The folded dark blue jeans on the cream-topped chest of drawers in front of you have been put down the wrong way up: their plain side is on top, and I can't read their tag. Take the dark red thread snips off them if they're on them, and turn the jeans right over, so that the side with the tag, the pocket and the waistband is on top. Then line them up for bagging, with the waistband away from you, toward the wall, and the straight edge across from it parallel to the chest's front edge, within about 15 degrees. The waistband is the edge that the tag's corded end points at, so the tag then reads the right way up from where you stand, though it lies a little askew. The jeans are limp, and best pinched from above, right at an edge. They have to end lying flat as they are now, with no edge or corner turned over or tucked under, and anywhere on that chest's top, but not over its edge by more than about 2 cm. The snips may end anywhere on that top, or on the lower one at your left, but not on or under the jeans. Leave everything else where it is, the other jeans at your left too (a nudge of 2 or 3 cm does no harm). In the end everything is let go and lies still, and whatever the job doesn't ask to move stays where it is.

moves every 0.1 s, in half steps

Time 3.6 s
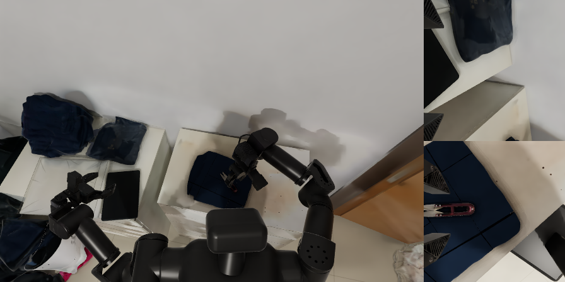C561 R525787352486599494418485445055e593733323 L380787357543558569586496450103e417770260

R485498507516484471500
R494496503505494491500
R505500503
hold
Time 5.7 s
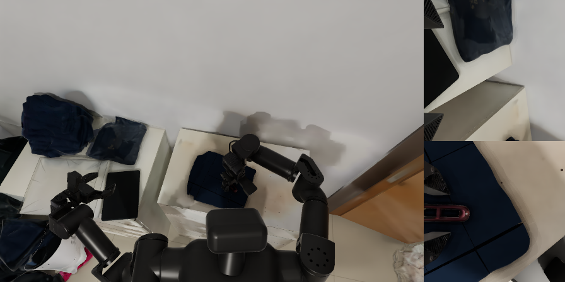C561 R523805354500600500420500440051e586729327 L380787357543558569586496450103e417770260

R498506498500500502462e502492502
R502502502500502500462
R502502500500500500470
R500502498500500500487
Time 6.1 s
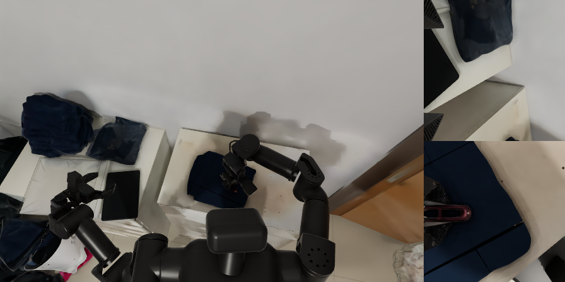C561 R522805354499600500420499440023e586728327 L380787357543558569586496450103e417770260

R500502498500500500491
R500502498500500500491
R500502498500500500491
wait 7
R510470500 L550474498516510487500
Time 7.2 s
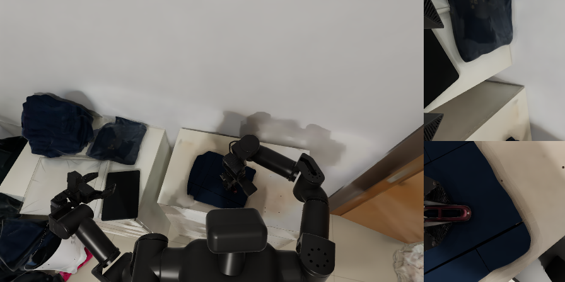C561 R522805353499600500420499440023e587728327 L382786357545556570585496448103e419771260

R520440501 L601448498533518476500
R534432509502504498490 L621440496536518470492e557528475
R542442511502506498490 L623440494533518466492e554524471
R560466508502510500490 L622452488523518466490
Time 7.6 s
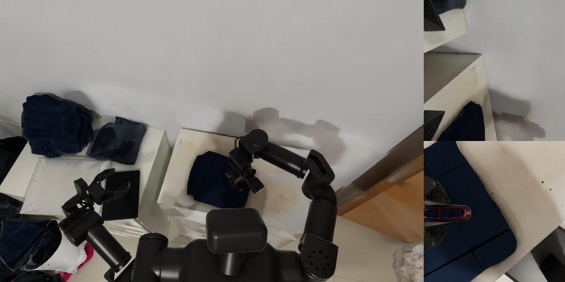C561 R528795353500600499419499442023e592722327 L402774357561530573578494437099e427775257

R572484506502514500490 L626454492520518462493
R578492504502516500490e568480473 L631450495514518459492e555516479
R577494502502516500490e566482471 L631452497508516460495e548510472
R580494507502516500490 L632468489496518464492
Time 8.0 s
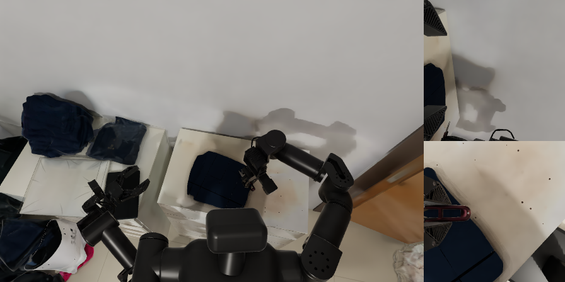C561 R545794353500600499412500452023e607719321 L431763355576501565564478426089e440779253

R578496506502516500490 L634472490492518465494
R578494504502516502490 L636474492485516470492e538504473
R577494502500516502490 L638480492479516473494e525500470
R578494504500516500490 L640496487469520483492
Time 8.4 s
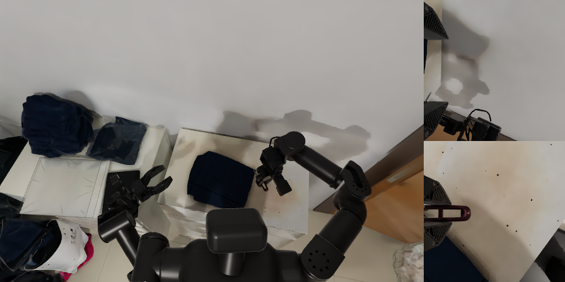C561 R561794354500600499408500462023e618718314 L457759354582493557549456425080e448780250

R578496504500516500490 L640500489464520490494
R578496504502516502490 L638502490462518500492
R580496503502516500490 L636508492461518508494e497504543
R577494502500516500490 L631514493461516521492e440496554
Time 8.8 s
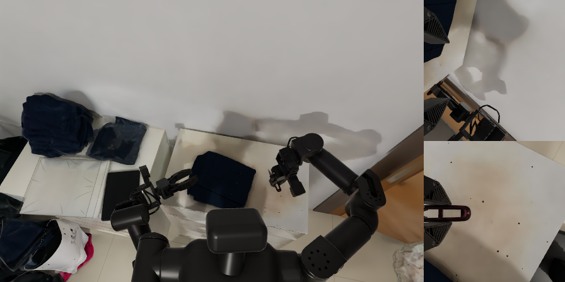C561 R577794353500600499404500472023e626717306 L485762353587508548541435436072e448780255

R578496504500516500490 L622520492462516528495
R580496505502518500490 L620538491454514542493e384470596
R580496505502518502490 L637550482448516553495e349446620
R572504505502514502490 L646558474442516568494e336422652
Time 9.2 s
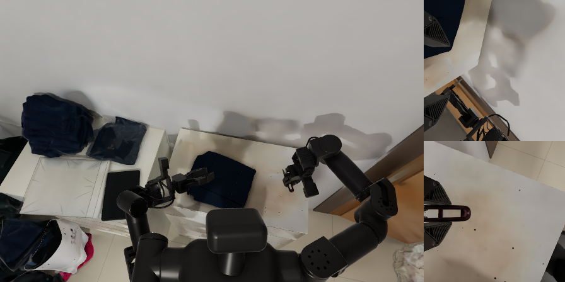C561 R590794353500600500402500482023e631715300 L498764355588521543544432441066e439779261

R565514504500512500490 L647574468434512582500e355404690
R545538503500508500490 L642596461428508595495e396394720
R533556503 L632622454425504610500e442382742
R516558499 L615646449425502624495e492374751
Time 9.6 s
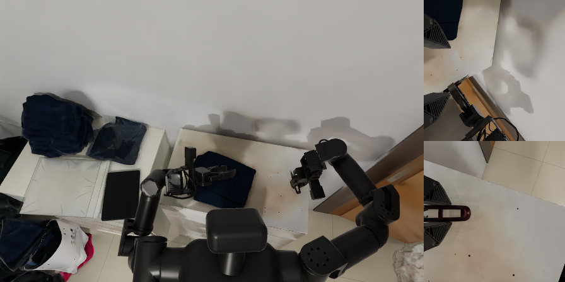C561 R601801354500600500401500487023e632718297 L520761357585538536552434446060e429773280

R510552500 L598662445429500635500e546368748
R502540502 L579662449442498641495e576342745
R498532502 L564646457458500639500e601302737
R497514505 L552616473475500630495e633274709
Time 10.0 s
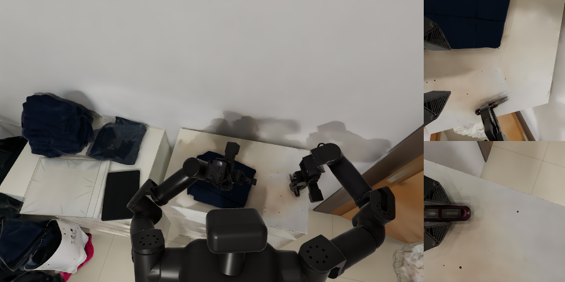C561 R602811353500600500401500487023e632722297 L542779349550586512583457464055e439753314

R497502505 L542592497489498619500e671264665
R499496506 L515556520504498585500e632324602
R499496504 L497518533512498547500e576396546
R499496506 L494496525508498515500
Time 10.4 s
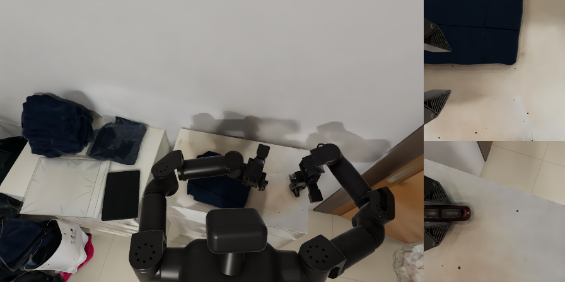C561 R602812353500600499401500487023e631722297 L546788349509599510594495465052e458728332

R499496506 L499498506
R499496504
R498496502
hold
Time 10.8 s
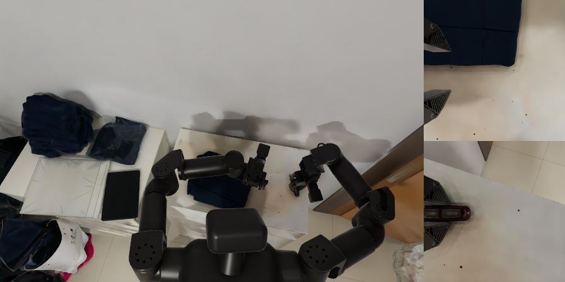C561 R602811354500600500401500487023e631722297 L546788350508599511594496466052e458728332

hold
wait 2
R500502500500500500529 L496528501
R500504500500500500529 L492556503
R500504500500500500524 L486576500e490504500
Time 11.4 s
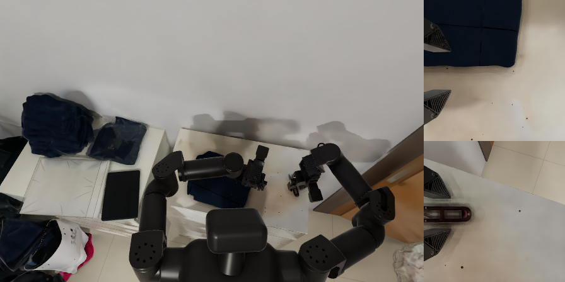C561 R602811354500600500401500487045e631722297 L546795350509599511594495465052e458729331

R500504498500500500509 L486576500e490496502
R500476498 L487558506
R500448498 L493546505
R503424504 L498534498
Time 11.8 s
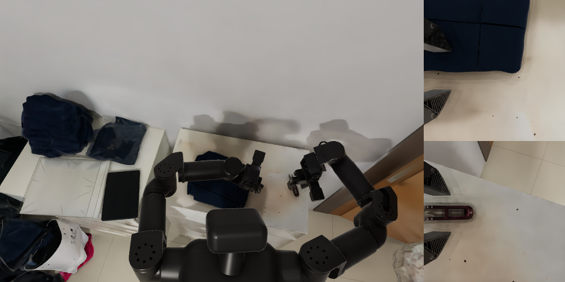C561 R602806353499600500401499488050e632720297 L545805351508599511594496466052e457729331

R503418504 L499528496e503490504
R505418503 L502520498500502500460e503482506
R505424503e506456499 L496512503502502502460
R505446503 L498506500500500500460
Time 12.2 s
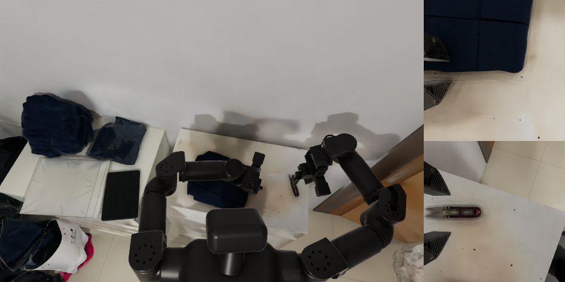C561 R602789354499600500401499488050e634713296 L545809351508599511594496465019e458728332

R505464503 L498506498500500500475
R502484500 L498504498500500500488
R502496500 L497504496500500500491e500490502
L499504496498500500491e500490502
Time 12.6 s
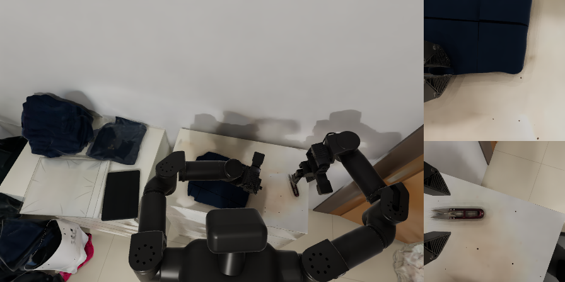C561 R602786354500600500401500487050e634710296 L545809351508599511594496466010e458727332

L497504496498502500491
L497504496
L500504498
L500502498
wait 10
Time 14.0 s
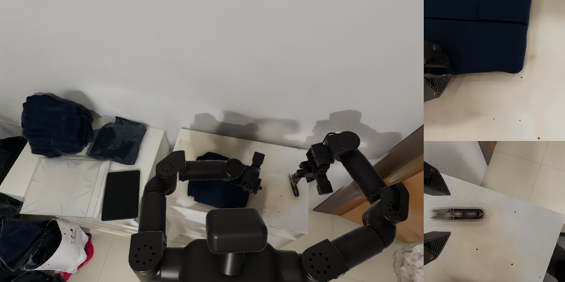C561 R602786354500600500401500487050e634710296 L545809351509599511594496465010e458727332

L492464501499502494492
L485424507500506488492
L477398522504506485492
L471396531506504487492
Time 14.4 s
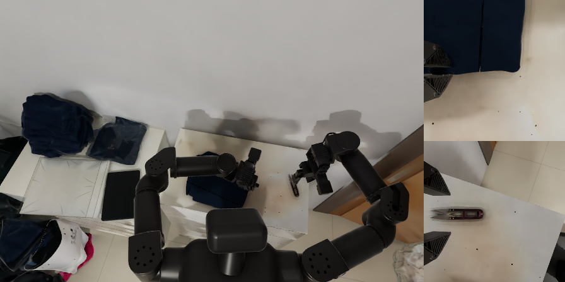C561 R602786354500600500401500487050e634710296 L541797350515598509592489461010e449722333

L463400532509504490492
L455402536511502492492
L464418528512510496492
L475432518512518498492e471438499
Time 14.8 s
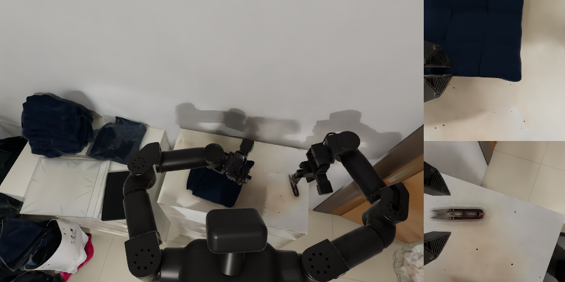C561 R602786354500600500401500487050e634710296 L533783354519597512590488457010e440715332

L498454500511530502491e503442506
L509470490511540506491
L519484483510546509491
L521490480508546509491
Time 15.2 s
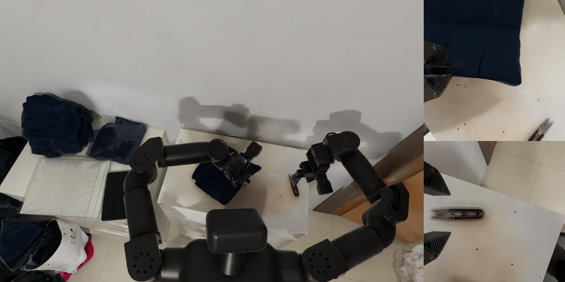C561 R602786354500600500401500487050e634710296 L533779351518598512575494434010e443707334

L517490483510546509492
L510490484510548509491
L502488488510548509491
L501486492511546508491
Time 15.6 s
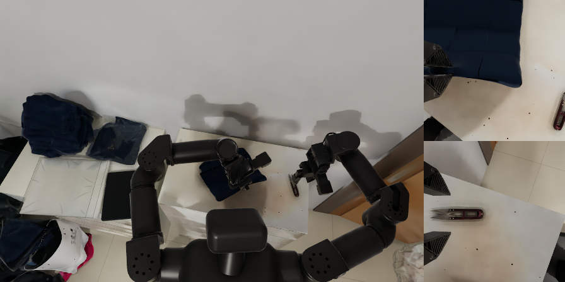C561 R602786354500600500401500487050e634710296 L533779346514598512545504411010e451704335

L497486494511546508491
L493488495511548508491
L491488497511546506491
L489490496511546506491e506500501
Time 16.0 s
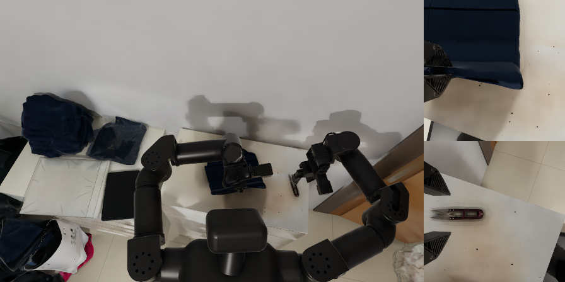C561 R602786354500600500401500487050e634710296 L530779346511598515512514402010e454704335

L489492498509548507491e494466499
L486486502511548508491
L482484511510550511491
L479486509506552511491e467416487
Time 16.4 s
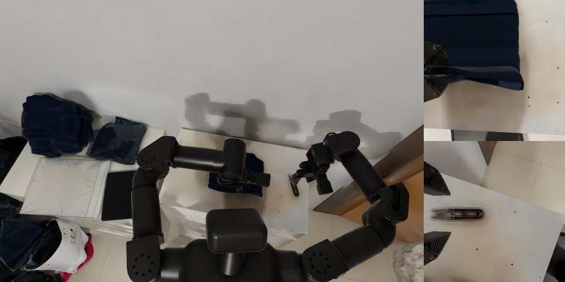C561 R602786354500600500401500487050e634710296 L528779346511598515481517403010e452698334

L479488509504556512491e466390479
L470486517507558515491e469388473
L463486524509552517491
L472488527507548515491
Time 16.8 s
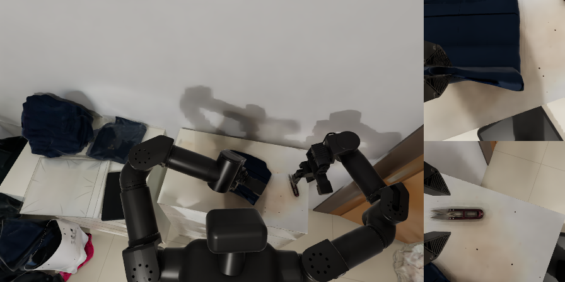C561 R602786354500600500401500487050e634710296 L525779346509599513448515416010e447683331

L476490526504548513492
L480490526502546512492e478476487
L482490527500546510492e476492492
L486492525499546508492
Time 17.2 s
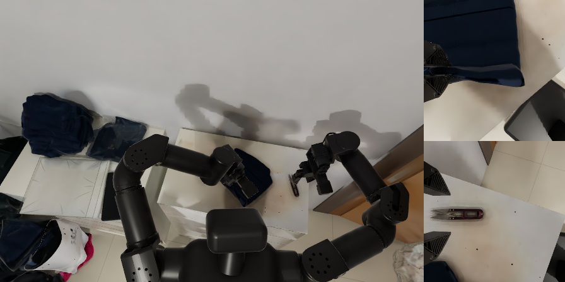C561 R602786354500600500401500487050e634710296 L521779350505599510418509444010e443678328

L486494525501546508492
L490492526501546508492
L493492530503546508491
L495492531505546505492e493522507
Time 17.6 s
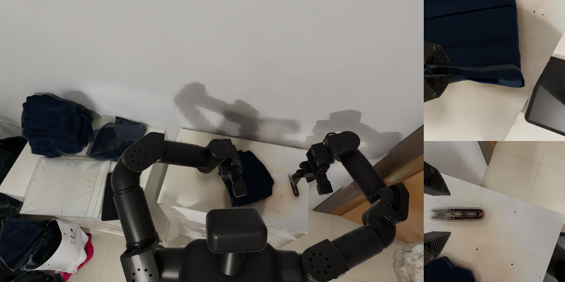C561 R602786354500600500401500487050e634710296 L519778354502600509403504476010e441678328

L495496529503546504491e489530510
L496500525500544502491
L479510522498534490491
L465520520497526480491
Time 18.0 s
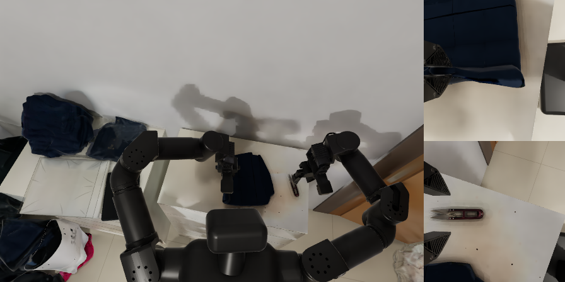C561 R602786354500600500401500487050e634710296 L516780358509599508401508506010e436684329

L436536519489512469491
L426546516485504460492e388574472
L419560515487498458491e391588463
L429568510489496455491
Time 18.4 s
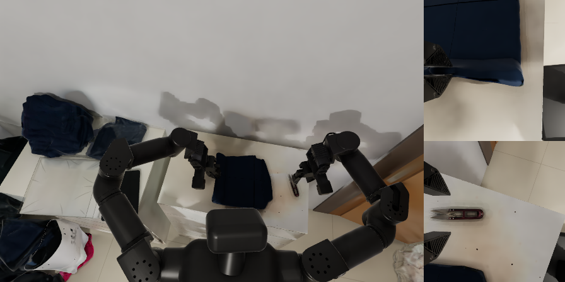C561 R602786354500600500401500487050e634710296 L505789360533594500406533510010e419695324

L438574508491496457492
L441580510493496459492
L464550506496496476491
L484518501497496494491
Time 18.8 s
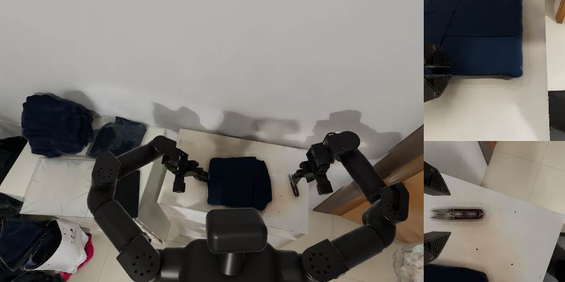C561 R602786354500600500401500487050e634710296 L494803361556583496418556506010e410708318

L505494503
L503492506
L503492506
L503492506
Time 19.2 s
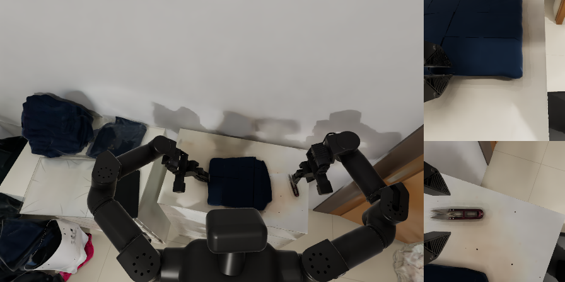C561 R602786354500600500401500487050e634710296 L494803361557582496418557506010e409709318

L503494504
L501496504
L501496504
hold
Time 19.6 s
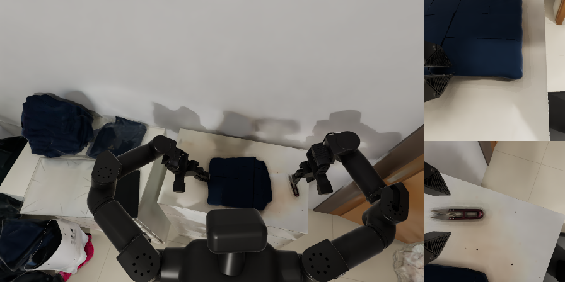C561 R602786354500600500401500487050e634710296 L494802361557582496418557506010e410708318

hold
hold
hold
hold
R471494507497524507500 L500500500500500500540
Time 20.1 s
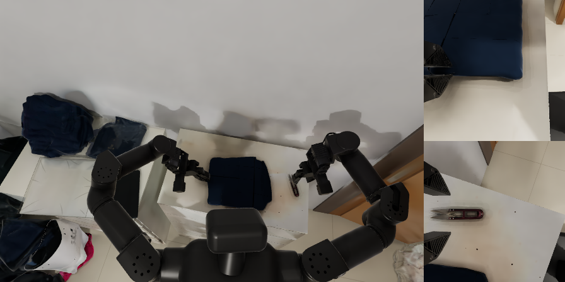C561 R601786354499600500400499491050e634710296 L494802362557582496418557506012e410708319

R440490516492550513500 L500500500500500500540
R432488517490558516500 L500502500500500502537
R434488517490558514500 L500502498500500502519
R434486517490556514500 L480480499500500500507
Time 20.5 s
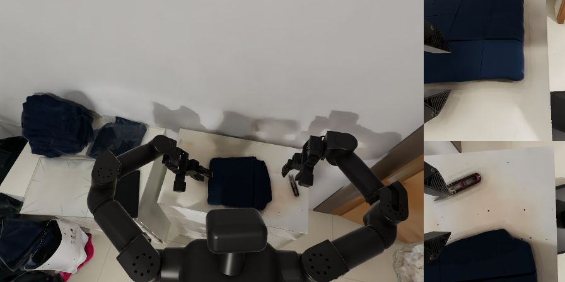C561 R587783359487599496406489532050e634710296 L494801362556582497418557507050e409707318

R432484517488556514500 L456458503
R432484517486556516500 L459446499504498510500
R430486519486556516500 L475446486505496519500
R429488522486556514500 L495450470506498523500
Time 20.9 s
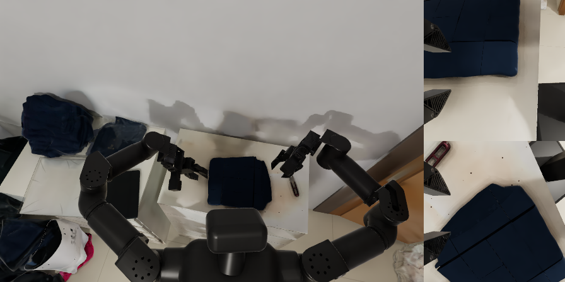C561 R574780364474596496430484569050e634710296 L488792360549587499413549506051e404702314

R426488520486556514500e495516507 L497460470508498523500
R424490520488556516500e493520509 L504474463507498521500e483488481
R422494519488556516500 L506484461508498523500e488494488
R424498518486556514500 L513492457506498521500
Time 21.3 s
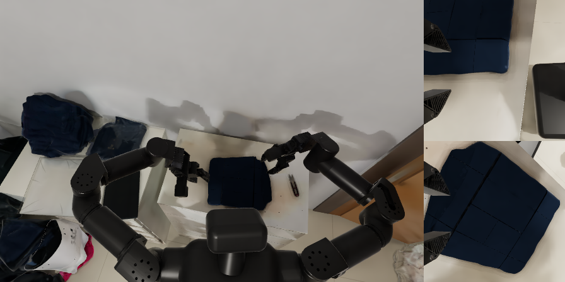C561 R559778369462593501467486593050e632713298 L488787353533594505406533505051e402699311

R422496519488554514500 L517496457506498521500
R424500518490556512500 L517498455506498523500
R426502516489556510500 L517500453506500523500
R425504514489556510500 L517500453506500523500
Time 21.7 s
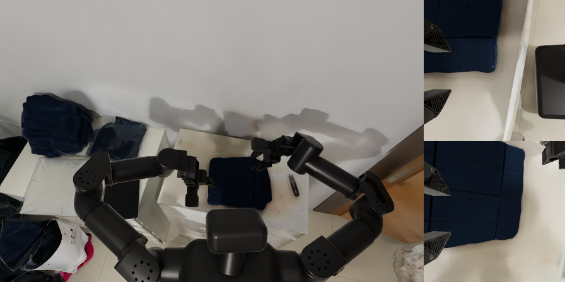C561 R545779374457590512510492599050e626717305 L491787346517598510401517504051e405696314

R423504515489556510500e441558548 L517500453506500523500
R423508515489556508500e421582551 L517500453506500523500e535502531
R419510513489556510500 L515500453506500523500e542504534
R418512517487558508500 L513502467502502512500
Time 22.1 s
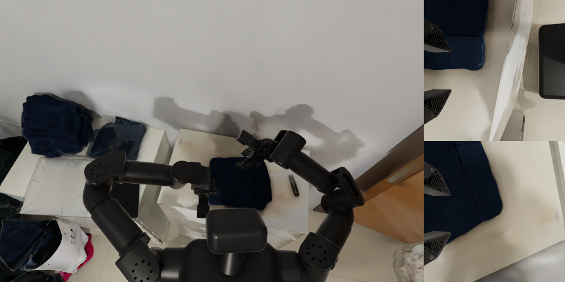C561 R531781377461589523549499587050e611730315 L494787338502599515400501502051e411696319

R415516516485558510500 L507502483
R422518533484570503500e410514543
R406518536480582503500e405512542
R399524539476594500500e395512539
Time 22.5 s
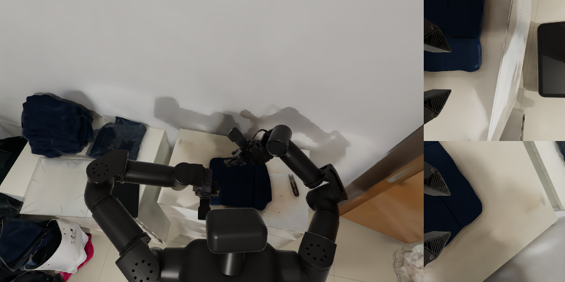C561 R518783381462588530569505572050e599734320 L494787337501599515400501503051e412696320

R403532538471602495500e384514537
R413538528464606488500e378510536
R425542514459602484500e373504531
R433534499461588482500e376496524
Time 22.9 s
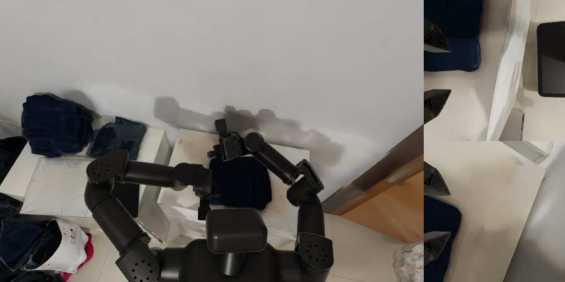C561 R503787387485594529598510518050e582735325 L494787337501599515400501503051e412696320

R434518495469566487500
R462502500487532496500
R484500499496508501500
hold
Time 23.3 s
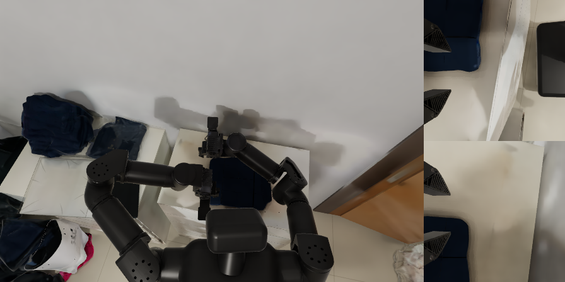C561 R496788387494597523600507496050e569735326 L494787337501599515400501503051e412696320

hold
hold
hold
R502528500 L500528502
R504556501 L502558502
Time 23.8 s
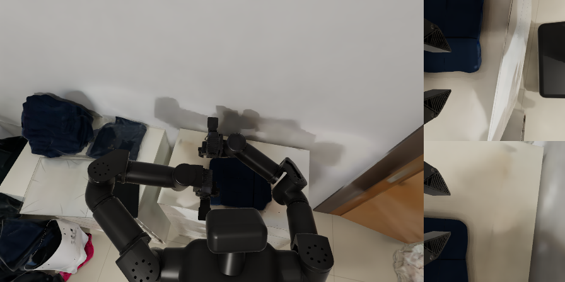C561 R496791387493597523600508495050e570735326 L495790338502599516400501503051e413697320

R510578498 L500576498
R508578499500502498500e506504499 L497576496
R506564497e507494503 L498564498
R511548502 L497550496e505540503
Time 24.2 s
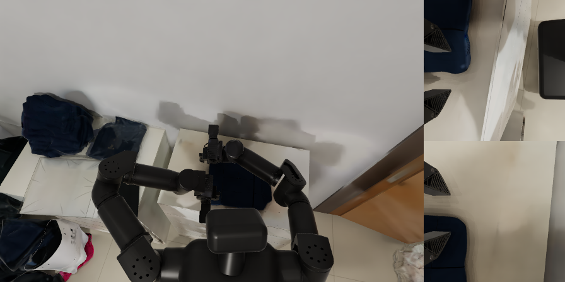C561 R496805387493597523600508494050e570737326 L495803338501599515400501503051e415703323

R507532503 L498536498e500534500
R504528499 L497530496
R500520498498500498460e501488506 L498520498498502500460
R502516498498500498460e501482508 L498514498498502500460
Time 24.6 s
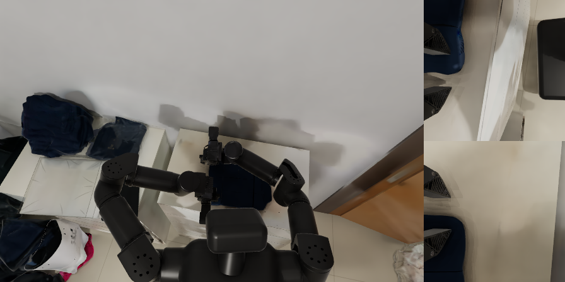C561 R496809387494597522600508494034e570736326 L495807338502599514400501504035e416707323

R506508501502498498460 L496508501500500500460
R506508499502500498475 L494508499500498502475
R501508496500500500488 L496508499500500502488
R499506496500498500491 L497506496498502502490
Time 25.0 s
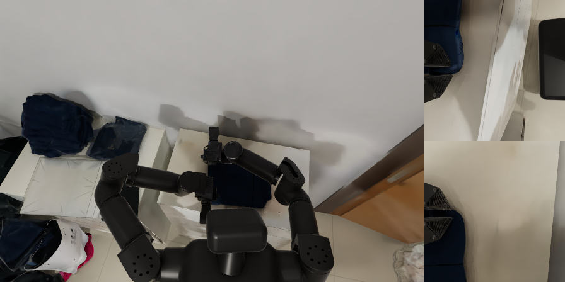C561 R497809388494597523600507494010e570735326 L495807338501599515400501504011e416708323

R499506496500498500491 L497506496498500500490
R499506496500498500491 L497504496500500500490
R499506496 L497504496
R501506496 L497506496
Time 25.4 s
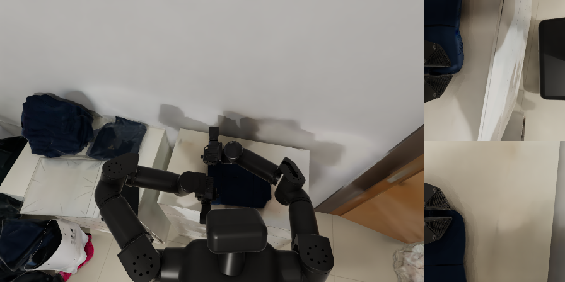C561 R497809388494597523600508494010e571735326 L495807338501599515400501503011e416708323

R501506496 L497506496
R499506496 L497504496
R499506496 L497504496
R501506496 L497504496
R501506496 L497504496
R499506496 L497504496
R499506496 L497504496
R501506496 L497504496
R501506496 L497504496
R499506496 L497504496
R499506496 L497504496
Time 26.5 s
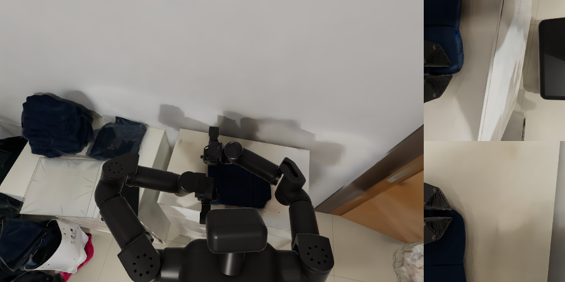C561 R497809388494597524600508495010e571735326 L495807338501599515400501503011e416707323

R507472495494498503491 L506472497494502501490
R515438493493496509491 L513438496490502502490
R523414504496496511491 L519414507492500501490
R524408508496496511491 L520410511492500501490
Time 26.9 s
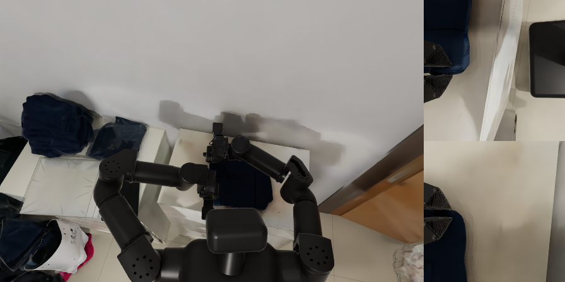C561 R499800385488598518599513496010e576733327 L497798337500600509400500503011e417703324

R504406512500496512491e531450513 L500412510494502503490e493474495
R486406516504498513491e523448515 L484412513497502505490e482478487
R460402519508498515491 L459412511499500504490
R442402518509500519490 L443410511501502506490
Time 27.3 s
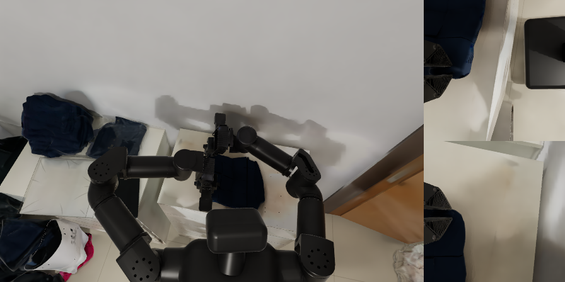C561 R495782387477596518597523498010e579724330 L491779339495600505400495504011e413697320

R426398516511502520490 L431410511501502508490
R422398517511502520490e480456511 L431410513501502506490
R419398515512502524490e482454511 L428412516503502506490
R424400517512502524490 L424412520505500507491
